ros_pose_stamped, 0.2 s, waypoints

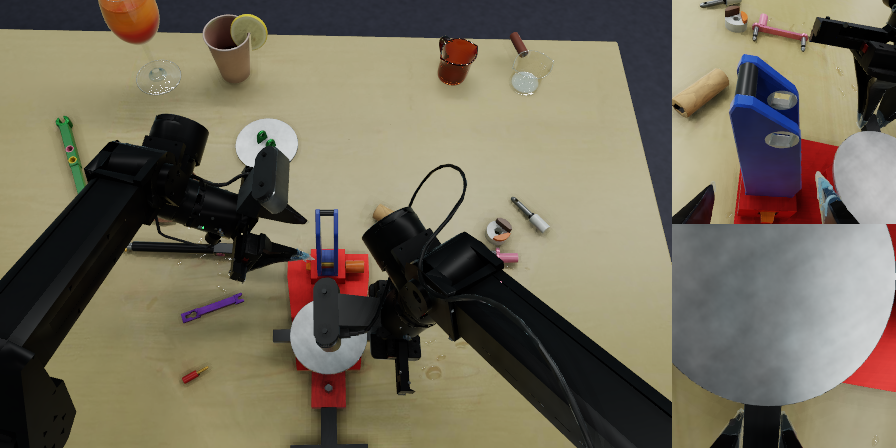R 329 -68 45, 0 25 -97, 100 0 -1, 16. L 441 34 98, -10 -87 -49, -98 0 21, 52. Camera 158 -11 746, 42 0 -91, -1 -100 0
right_pose: {position: {x: 0.3290, y: -0.0681, z: 0.0453}, orientation: {x: -0.703, y: -0.700, z: -0.089, w: 0.092}}
right_gripper: {position: 0.0158}
left_pose: {position: {x: 0.4411, y: 0.0344, z: 0.0984}, orientation: {x: 0.646, y: -0.571, z: 0.288, w: 0.417}}
left_gripper: {position: 0.0518}

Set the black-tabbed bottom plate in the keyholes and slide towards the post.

right_pose: {position: {x: 0.3290, y: -0.0681, z: 0.0433}, orientation: {x: -0.703, y: -0.699, z: -0.091, w: 0.094}}
right_gripper: {position: 0.0000}
left_pose: {position: {x: 0.4410, y: 0.0204, z: 0.0924}, orientation: {x: 0.649, y: -0.571, z: 0.285, w: 0.415}}
left_gripper: {position: 0.0504}
